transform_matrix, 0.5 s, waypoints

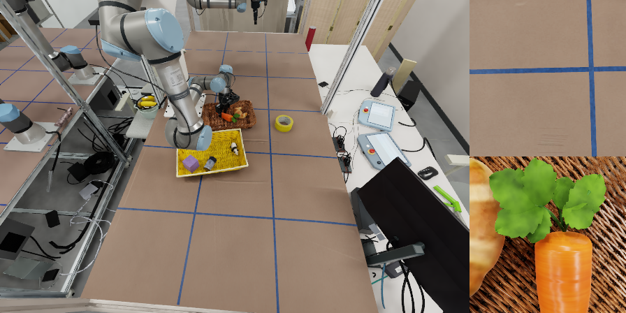R 274 -116 35, -11 -16 -98, -57 -80 20, 52. L 489 865 227, 9 6 -99, -2 -100 -7, 87. Camera 419 -1138 999, -4 57 -82, 100 6 0
right matrix: 0.817 -0.566 -0.114 0.274 -0.577 -0.801 -0.161 -0.116 0.000 0.197 -0.980 0.035; gripper: 0.052
left matrix: 0.996 -0.017 0.092 0.489 -0.023 -0.998 0.064 0.865 0.091 -0.066 -0.994 0.227; gripper: 0.087

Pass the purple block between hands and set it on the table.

right matrix: 0.817 -0.565 -0.113 0.270 -0.577 -0.802 -0.156 -0.127 -0.003 0.193 -0.981 0.104
